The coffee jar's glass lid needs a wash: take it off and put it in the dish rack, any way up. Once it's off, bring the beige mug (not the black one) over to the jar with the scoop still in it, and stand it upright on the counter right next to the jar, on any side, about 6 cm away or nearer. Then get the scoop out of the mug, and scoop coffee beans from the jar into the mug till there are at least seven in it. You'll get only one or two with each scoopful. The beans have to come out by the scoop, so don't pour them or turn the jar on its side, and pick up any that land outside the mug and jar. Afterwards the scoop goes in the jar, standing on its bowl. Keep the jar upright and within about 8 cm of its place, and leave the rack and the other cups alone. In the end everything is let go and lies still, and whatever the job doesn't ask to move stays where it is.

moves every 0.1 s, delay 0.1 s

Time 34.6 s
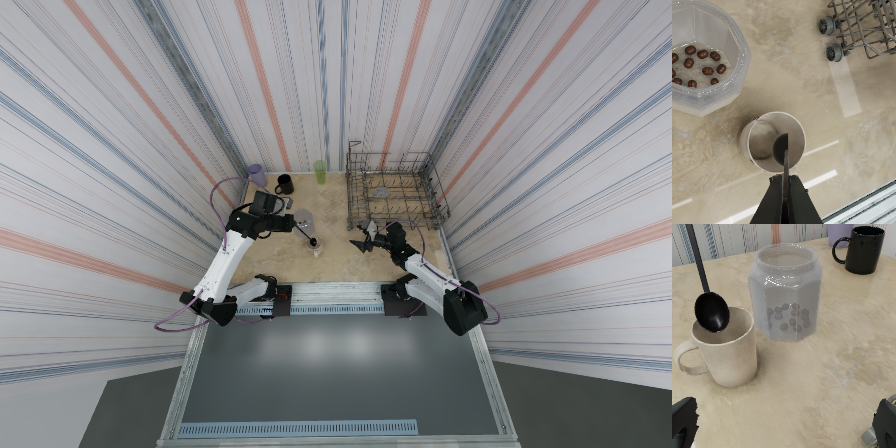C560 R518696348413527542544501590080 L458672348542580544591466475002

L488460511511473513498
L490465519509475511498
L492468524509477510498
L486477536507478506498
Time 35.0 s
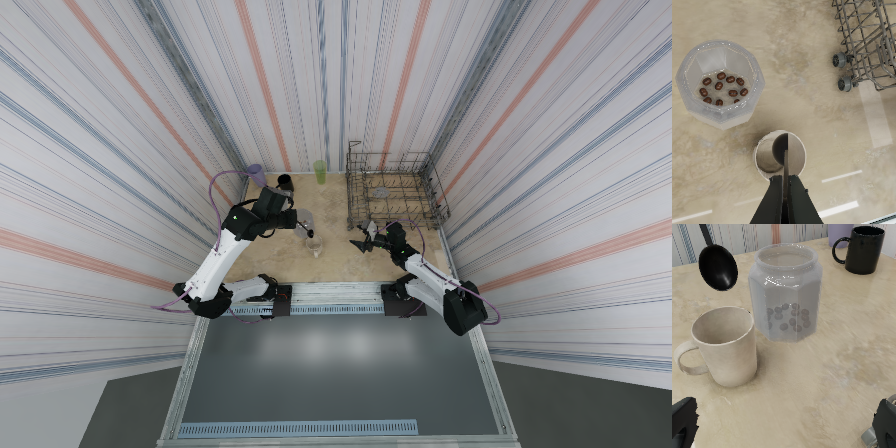C560 R518696348413527542544501590080 L460659348527578556596478485002

L481482544506480503498
L475487553505480501498
L472489558505480500498
L481500551505486500498
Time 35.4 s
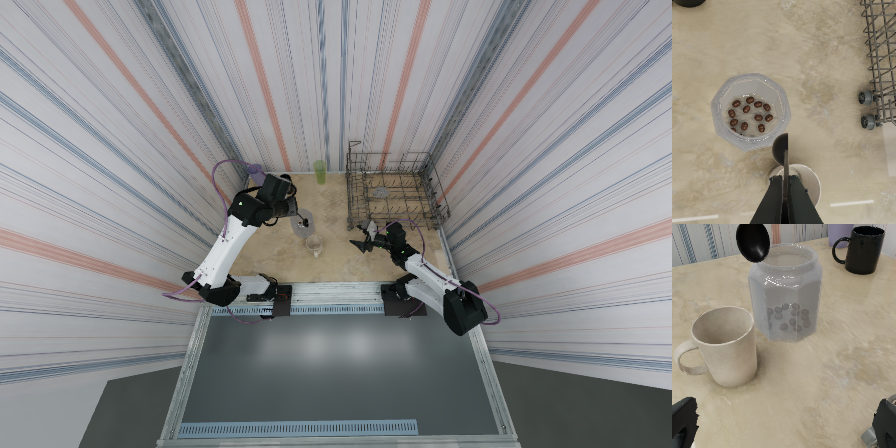C560 R518696348413527542544501590080 L455656359514579560598482502002

L490510544505492500498
L499523534504497500498
L503536530502499500498
L502539525502499498498
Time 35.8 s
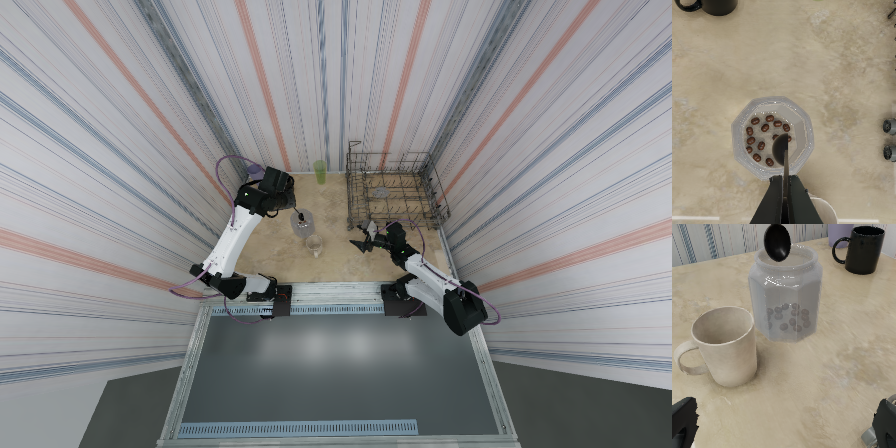C560 R518696348413527542544501590080 L451662368507580559598484510002

L499533522505498495498
L494527518508497492498
L490519514510496490498
L488513511512496490498
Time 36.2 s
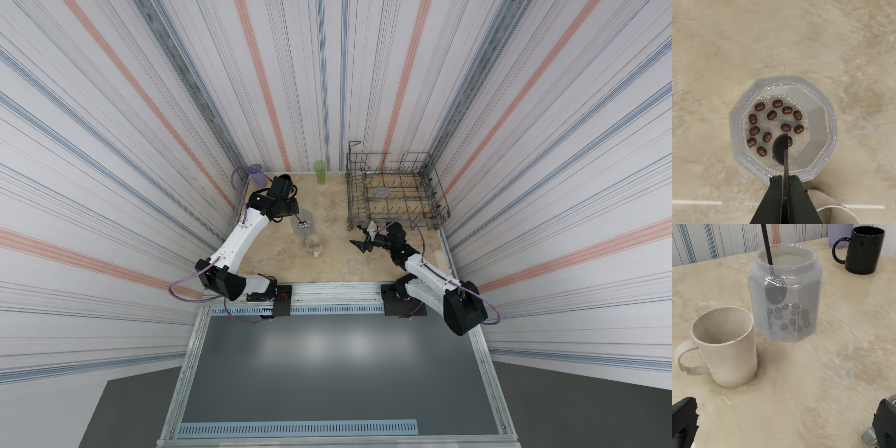C560 R518696348413527542544501590080 L449682369508584553598483512002

L488512510512496490498
L491509509510496493498
L492506509508496495498
L495498510507497497498
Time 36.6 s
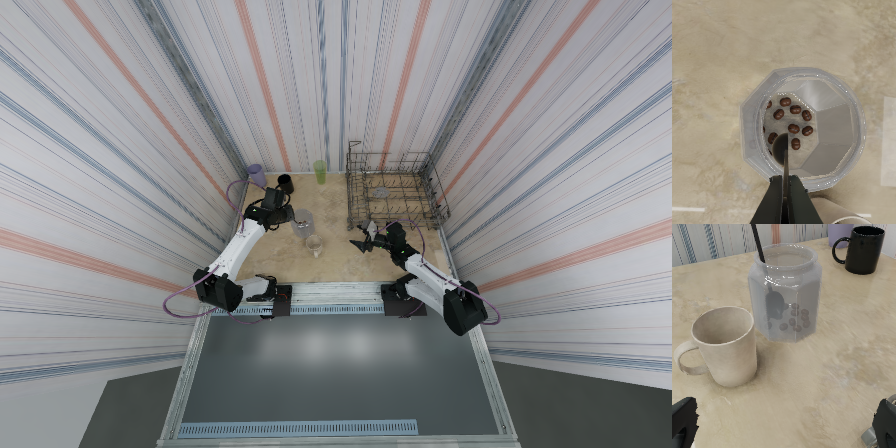C560 R518696348413527542544501590080 L446688368512582556596477514002

L496495510506497498498
L496493509506497499498
L496493509506497499498
L496493509506497499498
L496492509506497499498
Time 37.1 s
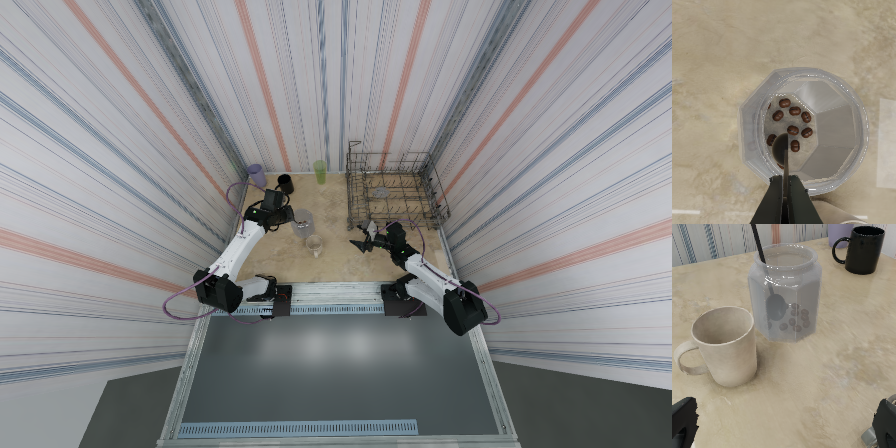C560 R518696348413527542544501590080 L445689369513581557596475514002

L497492508506498499498
L498494507504498500498
L499497504
L499499502
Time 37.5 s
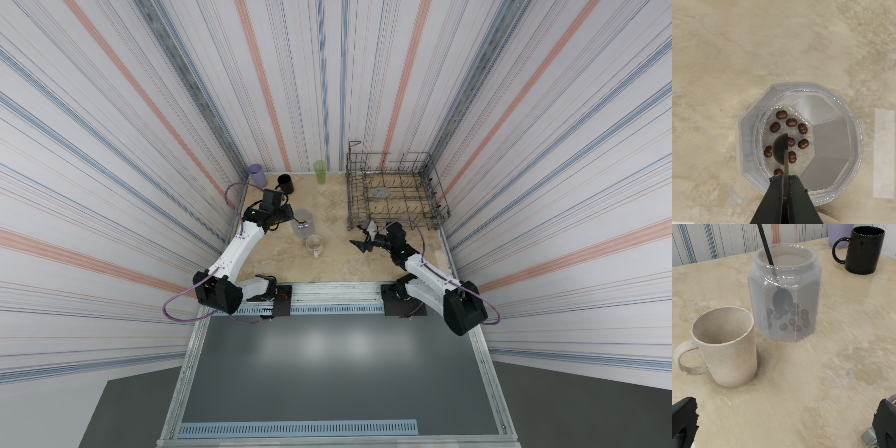C560 R518696348413527542544501590080 L445687370513579560595474514002

hold
hold
hold
hold
